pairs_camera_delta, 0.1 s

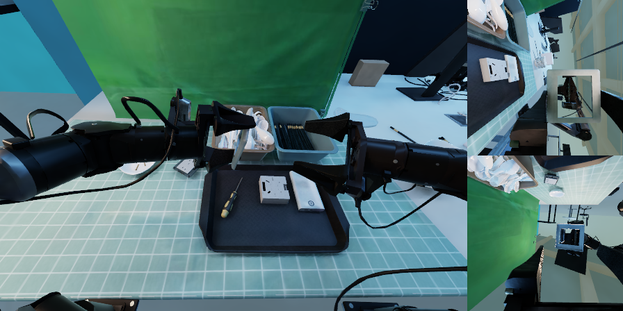R 133 -17 311, -89 -20 41, -42 73 -54, 99. L 10 -29 321, 94 -7 32, 23 -57 -79, 88. Camera 521, 2 -68 -73

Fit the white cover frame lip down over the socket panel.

R: position x=+23 y=+6 z=-3 rotation rx=+1.2 ry=+4.0 rz=+3.5 grip=+1 | L: position x=-7 y=+1 z=+11 rotation rx=+0.9 ry=-1.8 rz=+2.4 grip=-7
